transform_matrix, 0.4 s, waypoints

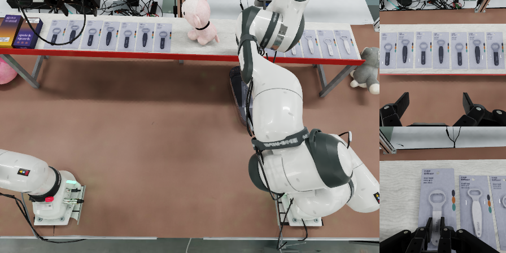R 543 -320 338, 40 -2 -92, -2 -100 1, 17. L 461 310 520, 24 0 -97, -2 -100 0, 88. Camera -165 -25 1075, 40 -2 -92, 0 -100 2
right matrix: 0.916 -0.022 0.401 0.543 -0.015 -1.000 -0.020 -0.320 0.402 0.012 -0.916 0.338; gripper: 0.017
left matrix: 0.970 -0.019 0.242 0.461 -0.018 -1.000 -0.004 0.310 0.242 0.000 -0.970 0.520; gripper: 0.088

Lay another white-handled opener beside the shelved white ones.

right matrix: 0.920 -0.025 0.392 0.544 -0.020 -1.000 -0.016 -0.321 0.392 0.007 -0.920 0.324; gripper: 0.000
left matrix: 0.970 -0.018 0.242 0.461 -0.018 -1.000 -0.005 0.310 0.242 0.000 -0.970 0.520; gripper: 0.089
